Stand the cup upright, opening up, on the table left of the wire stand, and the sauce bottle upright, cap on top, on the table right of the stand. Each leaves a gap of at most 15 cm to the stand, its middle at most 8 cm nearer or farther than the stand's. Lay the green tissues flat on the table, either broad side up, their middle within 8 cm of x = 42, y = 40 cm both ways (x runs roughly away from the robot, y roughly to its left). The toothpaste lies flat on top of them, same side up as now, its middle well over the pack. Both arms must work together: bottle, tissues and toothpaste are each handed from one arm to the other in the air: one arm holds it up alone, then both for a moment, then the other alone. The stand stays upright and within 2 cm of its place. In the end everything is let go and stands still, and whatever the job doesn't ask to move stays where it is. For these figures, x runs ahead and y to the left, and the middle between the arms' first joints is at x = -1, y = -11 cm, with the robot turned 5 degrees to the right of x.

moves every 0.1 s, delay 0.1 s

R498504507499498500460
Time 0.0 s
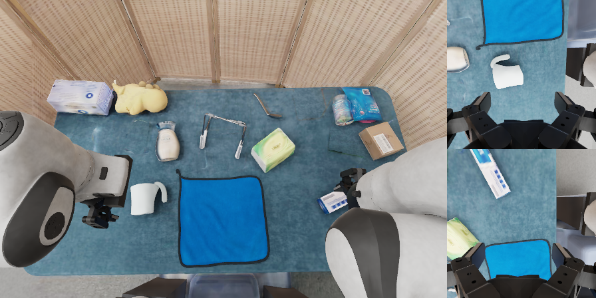C568 R563641268501600499493499400084e555556151 L436644275500600496498496400085e431556159

R495509514499496500460
R491517526497493499460
R487524535496490499460
R486527539494489499460
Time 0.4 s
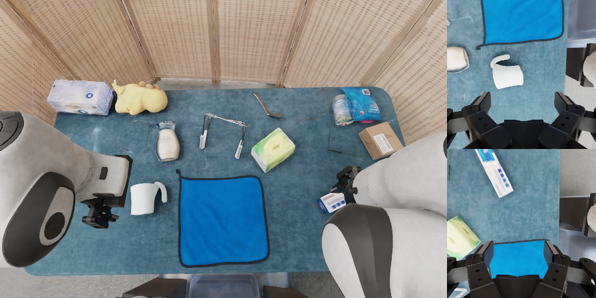C568 R561643272501600499497499400056e556554156 L436644275500600496498496400085e431556159

R485529542493488499460
R486530544493488499460
R486530546494488499462
R486530547494487498471
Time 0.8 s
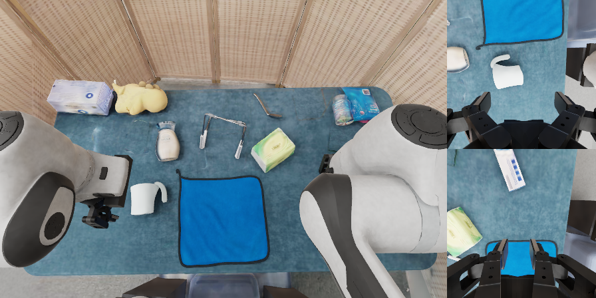C568 R557651282502600495507495400021e557550172 L436644275500600496498496400085e431556159

R486530547494487498480
R486530547494487498489
R486531547494487498500
R486531547494487498500
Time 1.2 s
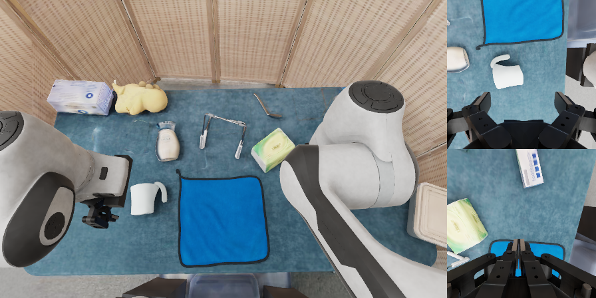C568 R552659296504599490520490403002e556549192 L436644275500600496498496400085e431556159

R486532547494487498500
R486532548494487499500
R486532548494487499499
R486532548494487499499
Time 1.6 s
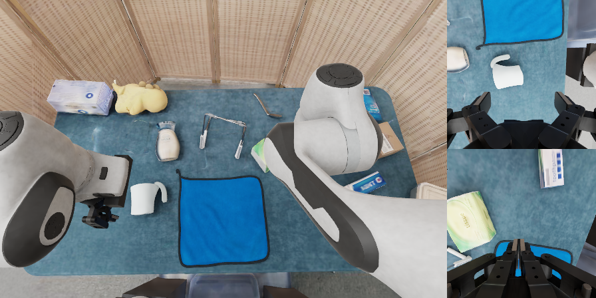C568 R548666306506599487530486406002e556551207 L436644275500600496498496400085e431556159

R486532548494487498499
R485532547494487498499
R485531546494487498499
R486531544493487498499
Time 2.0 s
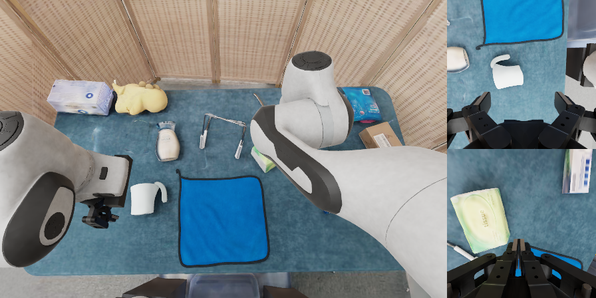C568 R544674319509598485540483410002e554557222 L436644275500600496498496400085e431556159

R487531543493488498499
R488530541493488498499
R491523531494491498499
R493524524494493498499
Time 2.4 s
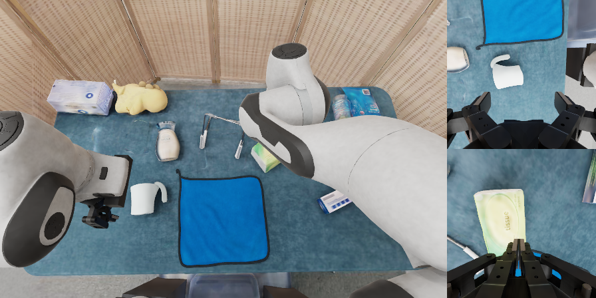C568 R540682329512598482549479416002e553564235 L436644275500600496498496400085e431556159

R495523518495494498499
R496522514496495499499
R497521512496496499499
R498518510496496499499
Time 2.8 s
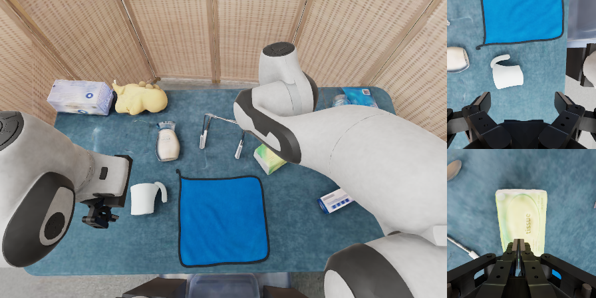C568 R538688334513597480552477418002e552570242 L436644275500600496498496400085e431556159

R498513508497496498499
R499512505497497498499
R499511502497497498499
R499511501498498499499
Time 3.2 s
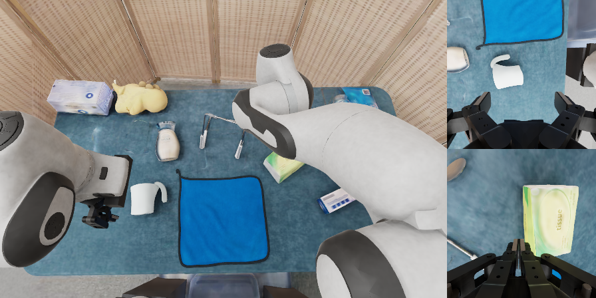C568 R538691336513597480553476419002e551573244 L436644275500600496498496400085e431556159

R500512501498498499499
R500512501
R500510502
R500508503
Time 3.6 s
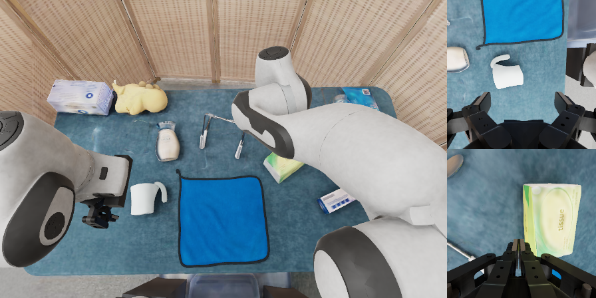C568 R538693335513597479553475419002e551574245 L436644275500600496498496400085e431556159

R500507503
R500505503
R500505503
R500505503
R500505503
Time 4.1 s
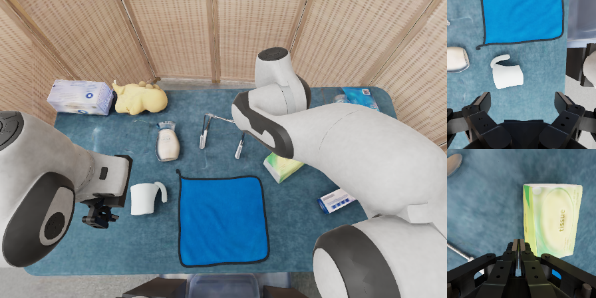C568 R538694335514597479554475420002e551574246 L436644275500600496498496400085e431556159

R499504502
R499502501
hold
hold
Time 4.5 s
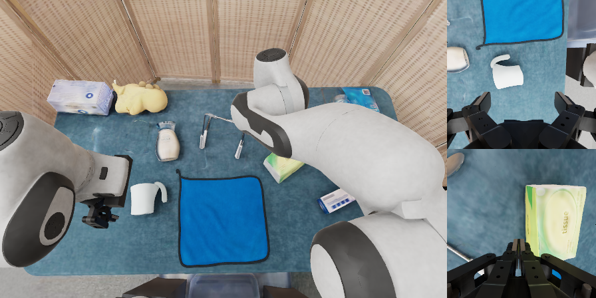C568 R538695336515597479555474420002e551575247 L436644275500600496498496400085e431556159

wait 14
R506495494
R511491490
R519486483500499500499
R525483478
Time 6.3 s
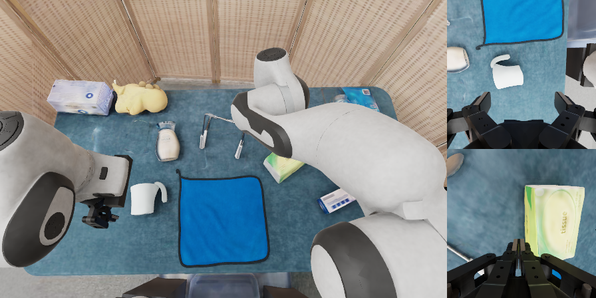C568 R539694335515597478555474420002e552574245 L436644275500600496498496400085e431556159

R526482475500498500499
R521485479
R517494481
R513502484
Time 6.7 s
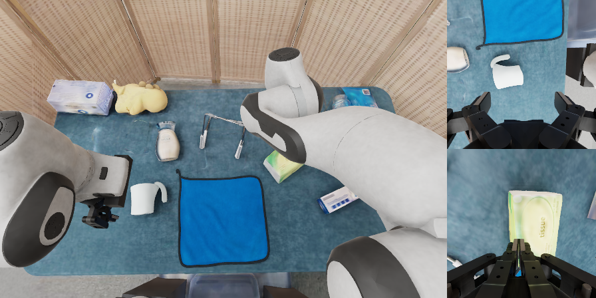C568 R546689330515596478556473421002e554570241 L436644275500600496498496400085e431556159

R511508487
R510510491
R507511495
R505510498503499501499
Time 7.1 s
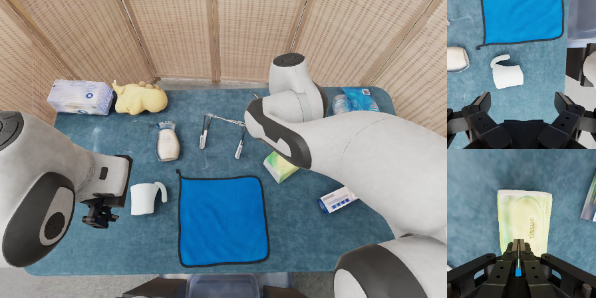C568 R548691326516596476556471422002e554568240 L436644275500600496498496400085e431556159

R504510500503499501499
R503511502503499501499
R503510503
R503509503
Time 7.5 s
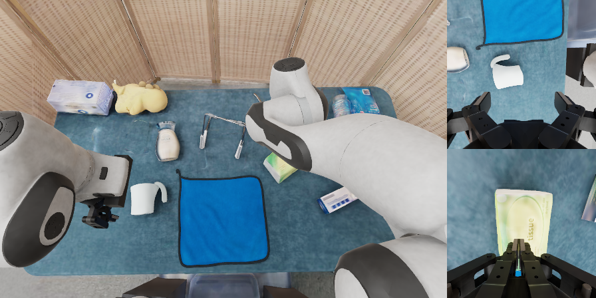C568 R548693325516596477556472422002e554568240 L436644275500600496498496400085e431556159

R503508504
R503507504
R503506504
R503506504
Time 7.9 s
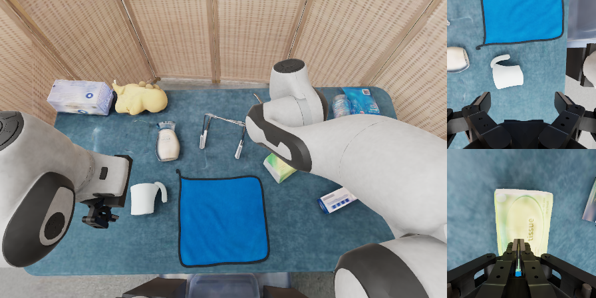C568 R549694326515596478556473422002e554568240 L436644275500600496498496400085e431556159

R502505503
R502504502
R500503502
R500502501
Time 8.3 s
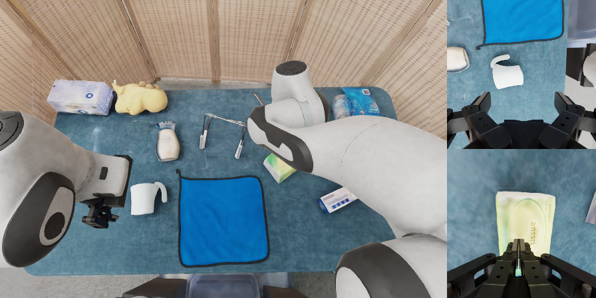C568 R549695326515597479557474422002e555568240 L436644275500600496498496400085e431556159

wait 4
R499501501
R498502502
R498512502
R498521502
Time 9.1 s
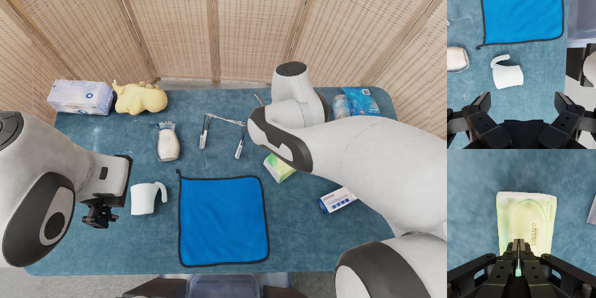C568 R549696326515597479557474422002e555569241 L436644275500600496498496400085e431556159

R498525502
R498525501
R499516501
R499513501
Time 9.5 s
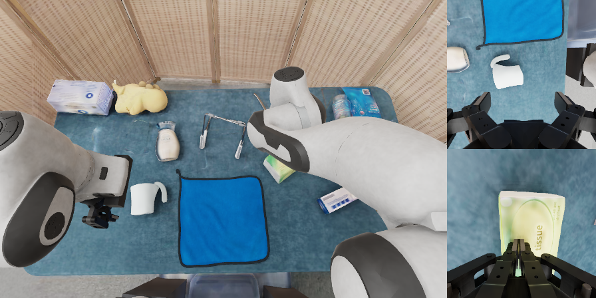C568 R549700326515597479557475422002e555570242 L436644275500600496498496400085e431556159

R497512504
R494512507
R491511513
R487511518
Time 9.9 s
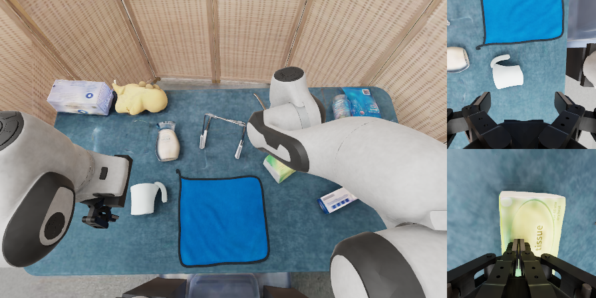C568 R548700327514597480558475422002e554571243 L436644275500600496498496400085e431556159

R484511522
R483512523
R483514521498502499499
R484516520497502498499
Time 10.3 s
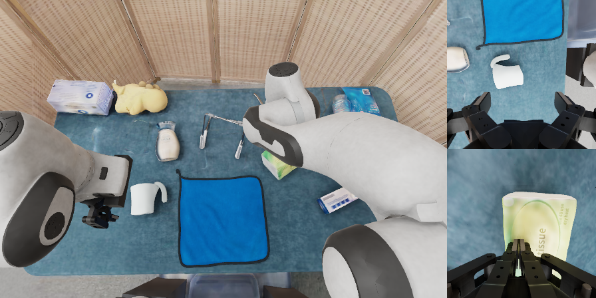C568 R545700333514597482559477423002e553574246 L436644275500600496498496400085e431556159

R485520517497503498499
R487523514497503498499
R489525510497503498499
R492525506496503498499
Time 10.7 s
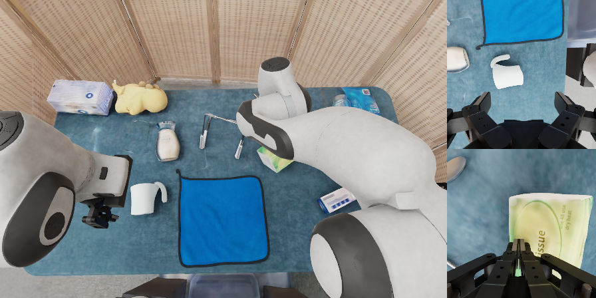C568 R541703339514597483559477422002e552579250 L436644275500600496498496400085e431556159

R494522504496503498499
R494515506497503498499
R492504510498502498499
R490498511498502498499
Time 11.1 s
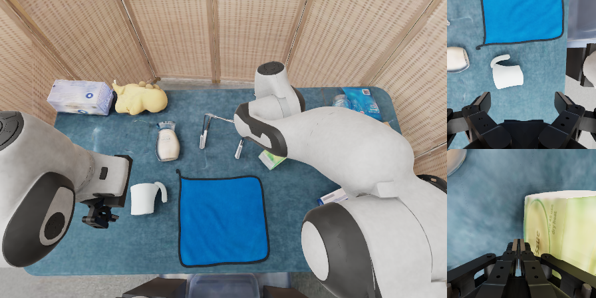C568 R540710340514597481559476423002e551583253 L436644275500600496498496400085e431556159

R488485512498502498499
R487474514498502498499
R489459511498503498499
R491447507498503499499
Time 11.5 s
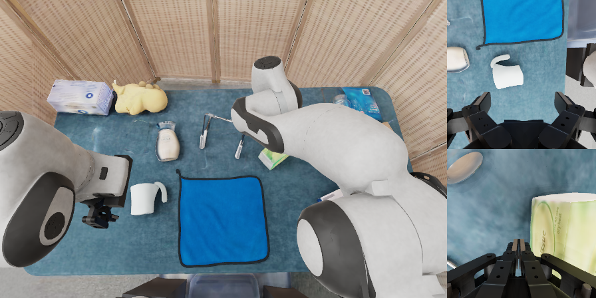C568 R538705344515597481559476423002e550584253 L436644275500600496498496400085e431556159

R498438495498503499540
R503432484498503499540
R510439471504502504540
R515450461510502509540
